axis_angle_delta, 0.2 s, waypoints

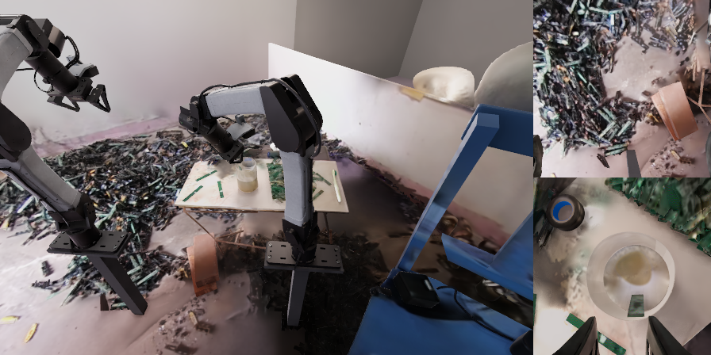R 254 -90 157, 50 -24 -83, -63 -76 -16, 31. L 273 351 305, 45 -1 -89, -1 -100 1, 98. Camera -396 -239 599, 78 6 -63, 8 -100 0

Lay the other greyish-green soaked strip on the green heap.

right position: 0.0 0.0 0.0; rotation: -0.29 -0.56 0.78 0.1; gripper: 3.1
left position: 0.0 0.0 0.0
